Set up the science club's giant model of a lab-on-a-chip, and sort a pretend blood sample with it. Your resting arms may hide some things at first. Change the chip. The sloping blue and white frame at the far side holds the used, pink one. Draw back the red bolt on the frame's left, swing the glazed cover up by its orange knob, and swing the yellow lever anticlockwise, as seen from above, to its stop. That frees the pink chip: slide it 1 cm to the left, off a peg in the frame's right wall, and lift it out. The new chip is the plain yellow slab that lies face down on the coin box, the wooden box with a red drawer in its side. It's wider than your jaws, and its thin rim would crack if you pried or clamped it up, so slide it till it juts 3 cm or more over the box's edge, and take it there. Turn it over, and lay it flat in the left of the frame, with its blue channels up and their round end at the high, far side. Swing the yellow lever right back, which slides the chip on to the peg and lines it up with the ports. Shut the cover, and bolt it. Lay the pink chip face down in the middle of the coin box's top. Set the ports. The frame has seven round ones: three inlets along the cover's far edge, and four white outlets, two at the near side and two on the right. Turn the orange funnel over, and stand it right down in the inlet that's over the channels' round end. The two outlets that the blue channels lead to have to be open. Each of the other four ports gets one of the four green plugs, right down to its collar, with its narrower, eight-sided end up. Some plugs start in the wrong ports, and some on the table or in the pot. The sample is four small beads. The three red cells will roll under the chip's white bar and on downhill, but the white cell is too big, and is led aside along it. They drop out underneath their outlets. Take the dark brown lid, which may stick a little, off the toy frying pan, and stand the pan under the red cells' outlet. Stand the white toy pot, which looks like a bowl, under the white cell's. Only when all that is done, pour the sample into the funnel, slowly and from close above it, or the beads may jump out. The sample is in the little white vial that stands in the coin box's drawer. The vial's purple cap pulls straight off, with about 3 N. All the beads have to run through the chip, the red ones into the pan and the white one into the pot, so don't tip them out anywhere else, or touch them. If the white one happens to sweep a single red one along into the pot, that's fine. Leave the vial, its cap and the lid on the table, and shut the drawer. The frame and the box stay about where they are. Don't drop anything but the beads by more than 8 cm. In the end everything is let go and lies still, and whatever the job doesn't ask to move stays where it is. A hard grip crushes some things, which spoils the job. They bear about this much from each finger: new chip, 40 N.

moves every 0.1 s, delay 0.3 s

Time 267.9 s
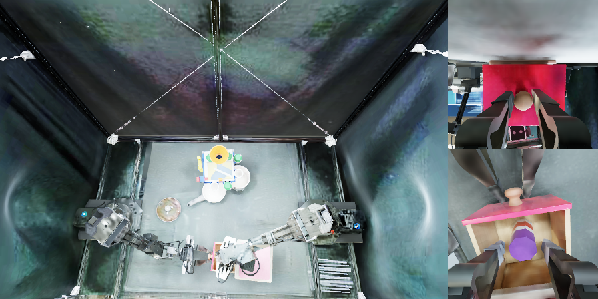C566 R496793252500600500526500597045 L481799254594532491510500600021

R500498500
R500498500
hold
R500498500500500501474
R500498500500500500474
R500497500500500501484
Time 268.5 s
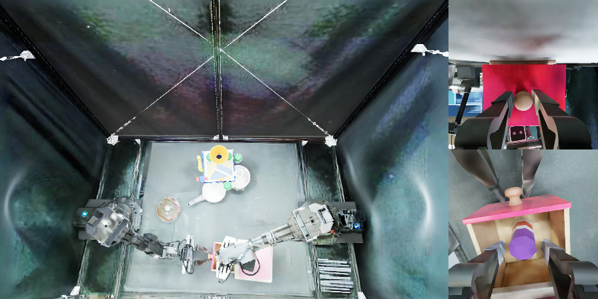C566 R496793252500600500526500597045 L481799254594532491510500600021

R500498500500500501486
R499498500500500501486
R500498500501500500486
R499492500
R499486500
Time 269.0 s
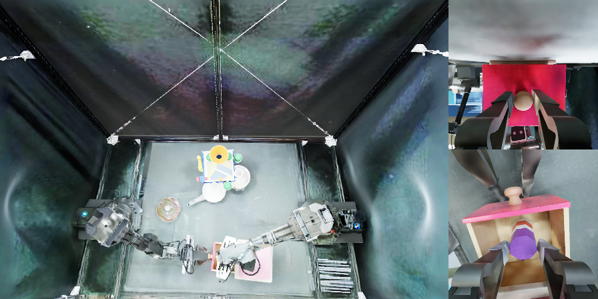C566 R496793252500600500526500597034 L481799254594532491510500600021

R498475498
R497467498
R497460498
R498459498
R497457498
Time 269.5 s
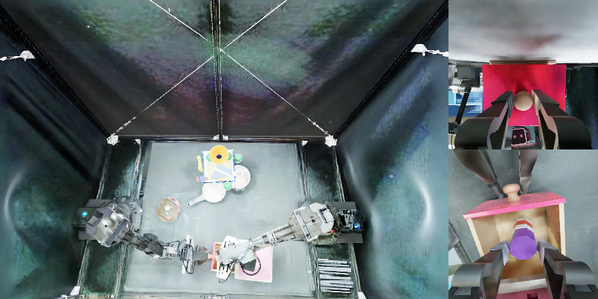C566 R497788253502600501526499597034 L481799254594532491510500600021

R498456498
R498458499
R498458501
R497462509501502504490
R496465517502504505490
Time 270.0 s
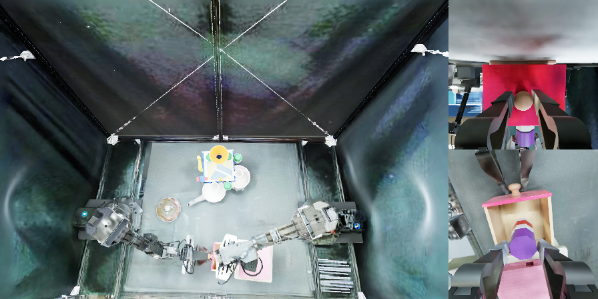C566 R496772253502600501526499597034 L481799254594532491510500600021

R494470531505506507490
R493473541507508507490
R492473551508509508490
R493474556509510509490
R493473558510511509490
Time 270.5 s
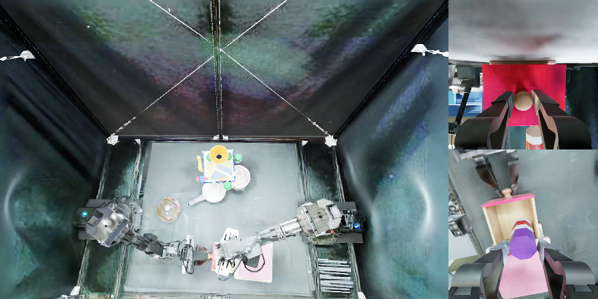C566 R495760261497600506531495595034 L481799254594532491510500600021

R494475559511511509490
R494478555510510508490
R495480552509510508490
R496488540507508506490
R497494530506505505490
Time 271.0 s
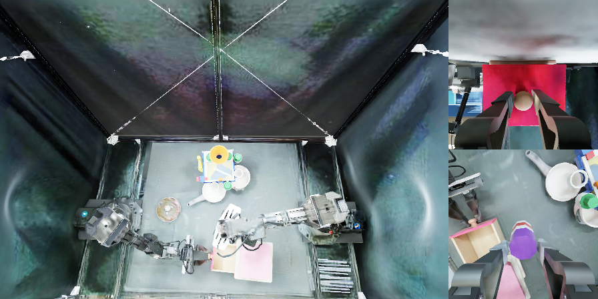C566 R493749286487597521545487588034 L481799254594532491510500600021

R498500516503503503490
R498503507
R499503503
R498501502
R499499502
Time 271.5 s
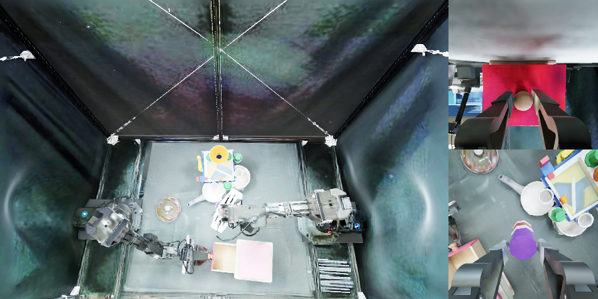C566 R492747297484594528552484584034 L481799254594532491510500600021

R499499502
R499499502
hold
R499498502
R499499501
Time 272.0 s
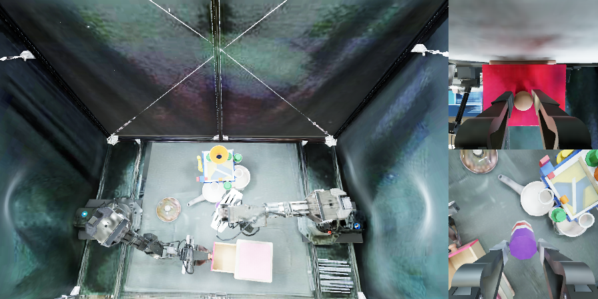C566 R492748297484594528552484584034 L481799254594532491510500600021

R499499501
hold
L506500498
L512501499
L523500497
L532500496
L537500497
L540500496
L538500496
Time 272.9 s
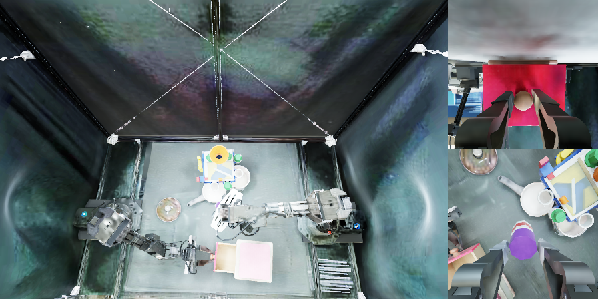C566 R492748297483594529553484583034 L487799253594532491509501600021

L535500498
L528500499
L523500499
L519500500
L516500500
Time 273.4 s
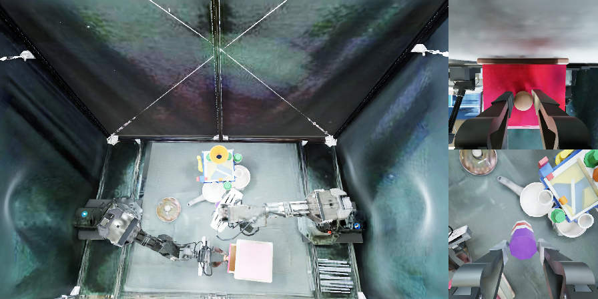C566 R491748297483594529553484583034 L500799252594532491510501600021

L513499500
L511500501
L508500500
L506500500
L506500501
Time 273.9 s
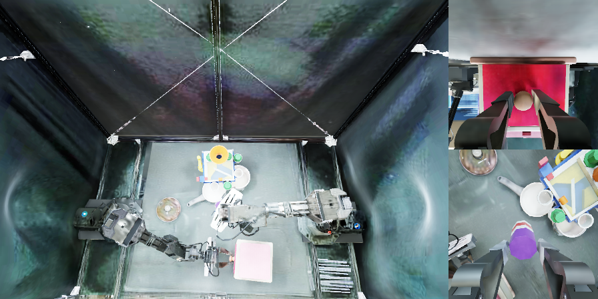C566 R491748297483594529553484583034 L505799251594532491510501600021

L505500501
L505500501
L504500501
L504500501
L504500501
L504500501
L504500501
L504500501
L503500501
L502500500
L502500502
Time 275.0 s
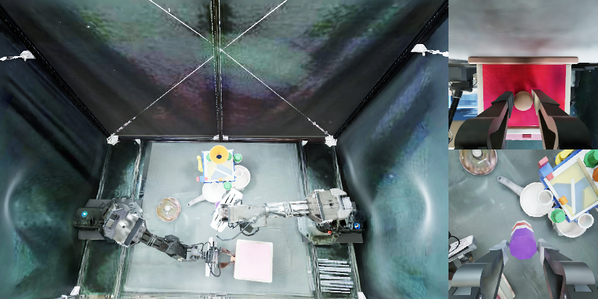C566 R491748297483594529553484583034 L506799251594532491510501600021

L502500501
L502500501
L502500501
L502500501
L502499501
L502499501
L502500501
L502500501
hold
L502500501500500500520
L501499500500499500520
L500500500500499500514
hold
L499500497
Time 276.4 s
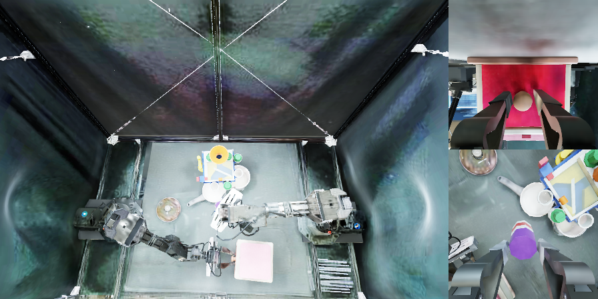C566 R491748297483594529553484583034 L507799252594532491509501600038

L499499497
L499499497
L493497497
L488496497
L478492498
L470487498
L467479501
L468475506501500498500
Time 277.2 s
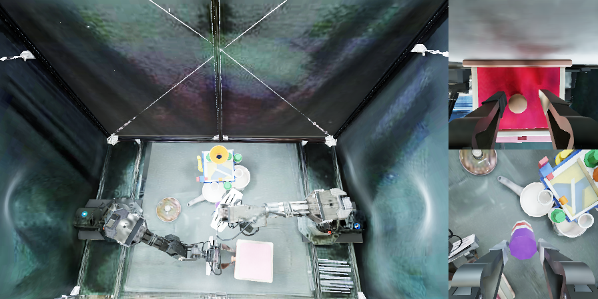C566 R491748297483594529553484583034 L505800253594533493507500600040

L470468517503498497500
L471461524506497496500
L471454533507495495500
L470450538508494495500
L470449544508493494500
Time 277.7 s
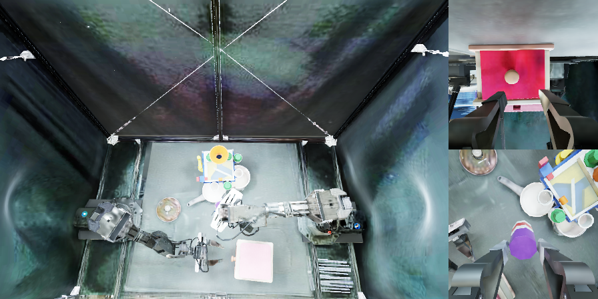C566 R491748297483594529553484583034 L493789259595531496506496600040

L470451548508492495500
L473454550509491495500
L475456551510491495500
L483465550510491495500
L490474548510491495500
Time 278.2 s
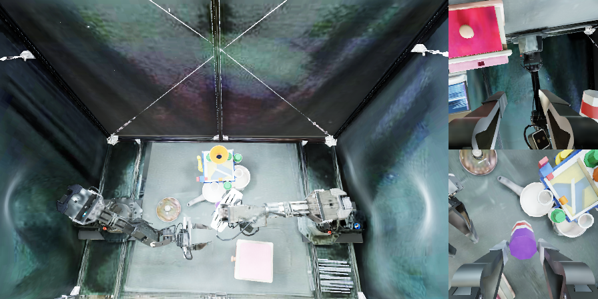C566 R491748297483594529553484583034 L482765277597521510494482598040

L497489538508493497500
L501498528507495498500
L501506514505498499500
L500512505
L499512500
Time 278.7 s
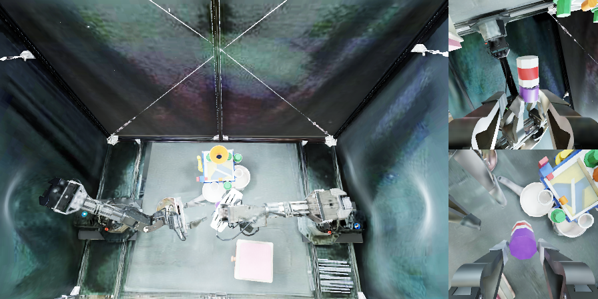C566 R491748297483594529553484583034 L479752297596511524480470593040

L498512499
L498510499
L498509499
L498509499
L498509498
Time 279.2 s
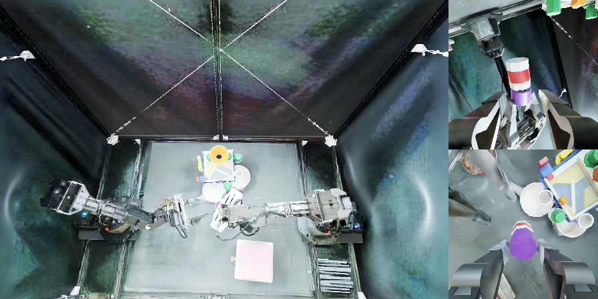C566 R491748297483594529553484583034 L479753298596509525479468592040

L498508499
L498508499
L498509499
L498508499
L498508498
L498508499
L498509499
L498509498
L498508498
L498508499
L498508499
L498509499
L498508498
L498508498
L498508498
L498508498
L498508499
L499506499
L499507498
L499507498
L502506499500500501514
L504507500499500502514
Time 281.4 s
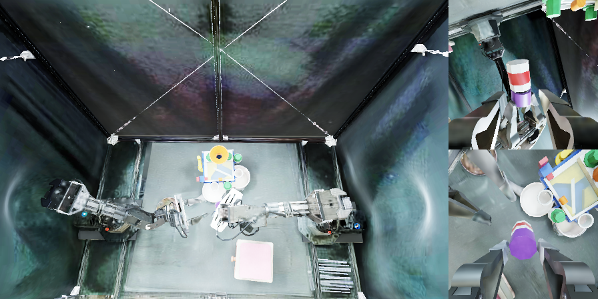C566 R491748297483594529553484583034 L479754298596509525479468592040

L508506500499500501508
L512504500
L516503501
L518502502
L518502503
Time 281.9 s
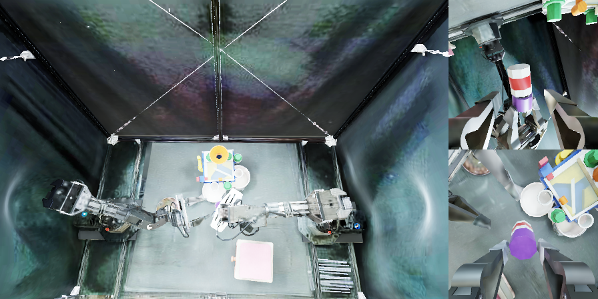C566 R491748297483594529553484583034 L481756299596511526479468592053

L518501502
L517501501
L517501502
L514500502
L512500501
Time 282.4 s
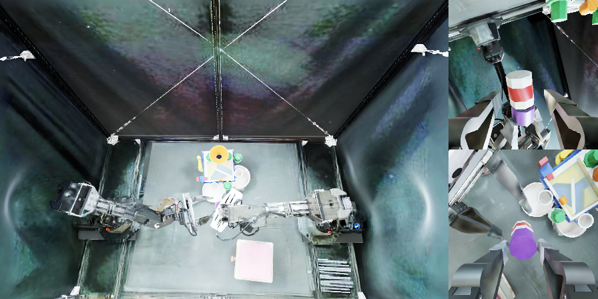C566 R491748297483594529553484583034 L488757301596510526479468592053

L507500499
L504500499
L503499499
L502500498
L502500499
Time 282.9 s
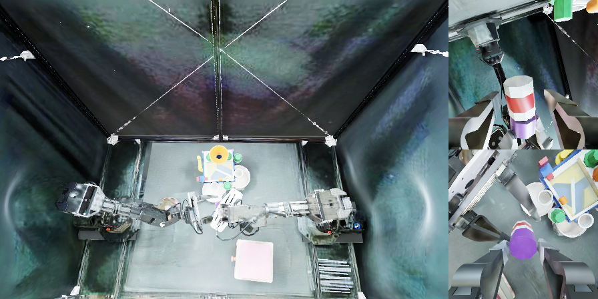C566 R491748297483594529553484583034 L492757302596511526479467592053

L502500498
L502500498
L502500498
L502499499
L502499498
L502499498
L501500498
L501500498
L502499498
L502499499
L502499498
L501500498
L502499498
L502499498
L501500498
L501499498
L502499498
L502499499
L502498498
L502499498
L501500498499500500467
L501500498499500500467
L501499498499500500479
L502499497500501500487
L502499497499501500487
L502498497500501500487
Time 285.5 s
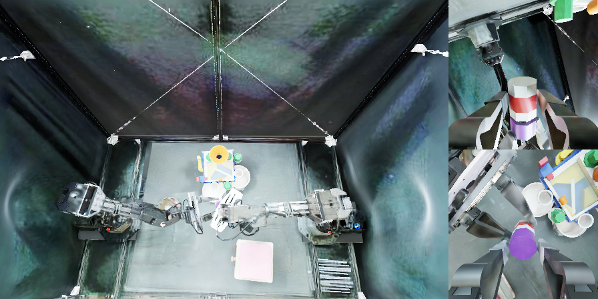C566 R491748298483594529553484583034 L492758302596511526479468592034

L501499498
L501499498
L501498498
L501498498
L501498498
L501498498
L501498498
L501498498
R500499500 L501498499
R500497499 L501498499
R501495500 L501498499
R501492498 L500499498
R501490497 L500499498
R501489497
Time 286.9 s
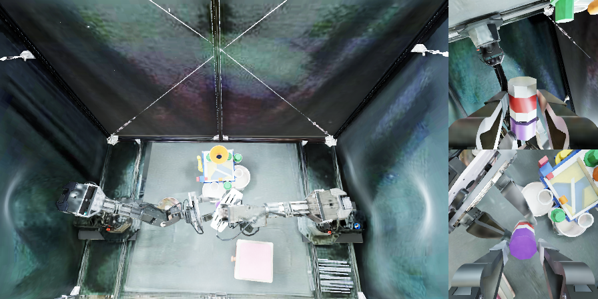C566 R492748297483594529553484583034 L492757302596511525479468592034

R501489497
R502489497
R502488496
R502487495
R503486493
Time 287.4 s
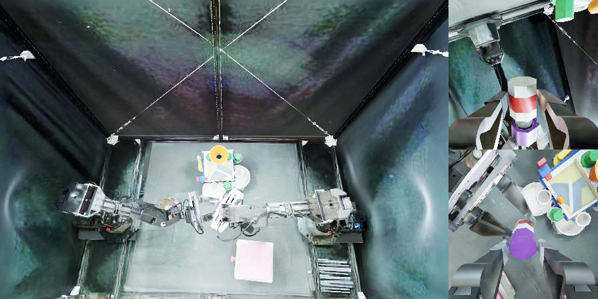C566 R492744297483594529554484583034 L492757302596511525479468592034

R503485493
R503485492
R503488493
R501494495
R500499496
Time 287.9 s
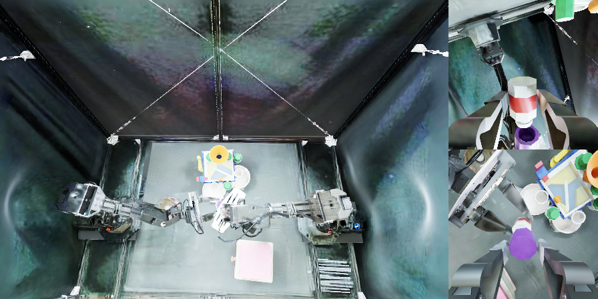C566 R493737296482594529554485583034 L492757302596511525479468592034

R499502497
R499503497
R499504497
R499504497
R499503497
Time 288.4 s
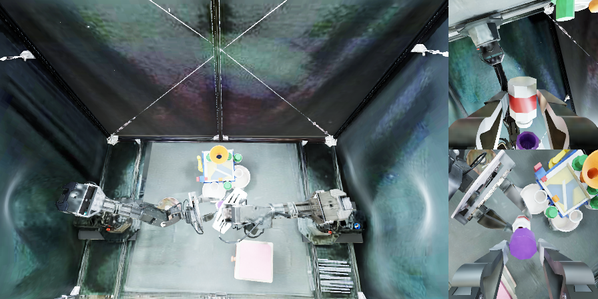C566 R494735295482594529554485583034 L492757301596511525479468592034

R499504497
R499504497
R499504497
R499504497
R499504497
R499504497
R499504497
R500503497
R499504497
R499504497
R499503497
R499502498
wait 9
R507497500498509501490 L500498507493499501490
R514494501497518502490 L500495516486498502490
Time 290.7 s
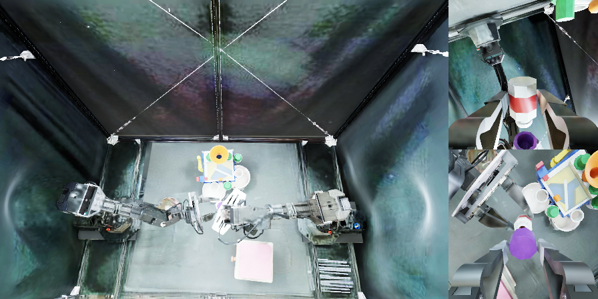C566 R494736294483594529553484583034 L492757301596511525479468592034

R525498501494533503490 L499489530476496504490
R532503501492542505490 L500483539470494505490
R539521501490549505490 L498478545465492505490
R541536502490552505490 L497477546463491506490
R541550502489554505490 L497476548462490507490
R542557504489555505490 L498474544463491506490
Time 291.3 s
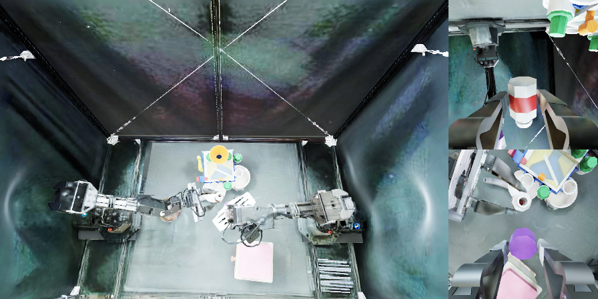C566 R503738294492596527588494547034 L491755313593527524475501597034

R529540504493535503490 L498480531476493505490
R527541504493534503490 L497481533481494508490
R532550502491541504490 L497479536476493509490
R534562503491547504490 L496482541474491509490
R533566503491545504490 L495488538477492508490
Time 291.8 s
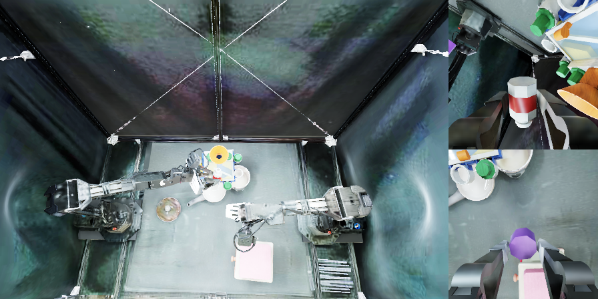C566 R518757293501599517598503480034 L489748328587546517461543582034

R529569502492538503490 L498495525485495505490
R526570502493534503490 L500501515491498503490
R521563502494527502490 L502505508496499501490
R518557502495522502490 L503508504
R514545502497515500490 L503508504
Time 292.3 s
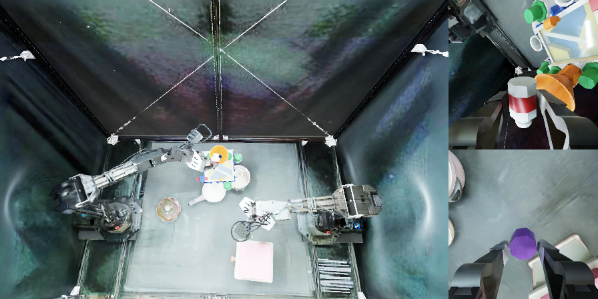C566 R530784294501600505567503426034 L487745342580560509448560561034

R511536502498510499490 L502509504
R508526501499506499490 L501508503
R506522502499504499490 L500506503
R505519502500503499490 L500504503
R506518502500503498490 L500503503
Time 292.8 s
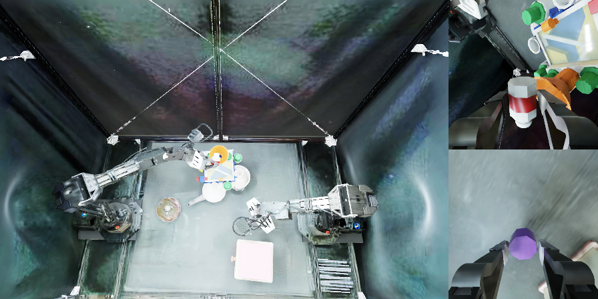C566 R534801294498600501551501414034 L487747342580560509448561560034

R506516502 L500502503
R506513502 L500503503
R506510501 L500502503
R506507502 L500502502
R506505502
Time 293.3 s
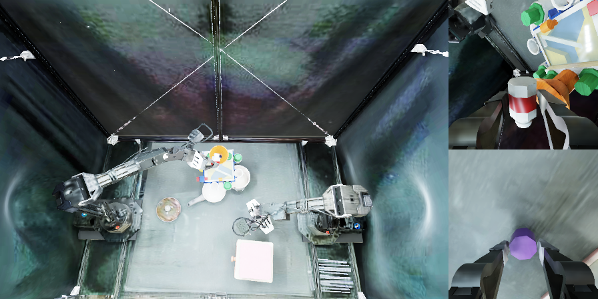C566 R534806294498600501551501414034 L487748342580560509448561560034

R507506502
R506505501
R506505502
R506505502
R506505502
R506505501
R506505501
R506505501
R506504502
R506505502
R504504501
R504503502
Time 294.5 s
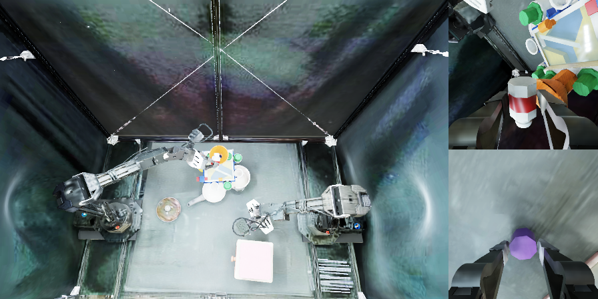C566 R535807294499600501550501414034 L487748343580560509448561560034

R504503502
R504503501
R504503501
R504503502
R504503501
R504503501
R504503502
R504503502
R504503501
R504503501
R504503502500501499516 L500501499497500502490
R503503502500501500516 L500501499494500502490
R504503502500501499512 L500501499490500503490
R504502502 L501498500488500504490
R503497501 L501497500486499504490
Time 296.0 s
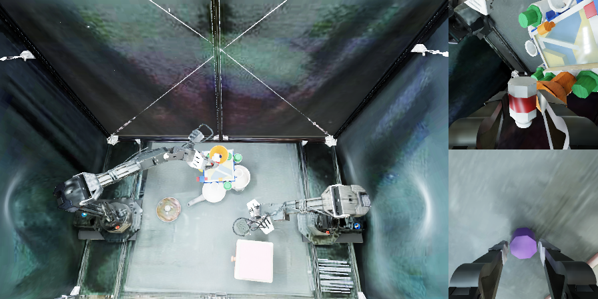C566 R535808294499600501550501414047 L487750342578562507446561558034

R503491502 L501496499485499505490
R502480501 L500495498484500505490
R499470501500502502500 L500495498484500505490
R504462501500505502500 L500495499485500504490
R508458501500509501500 L501493499487500504490
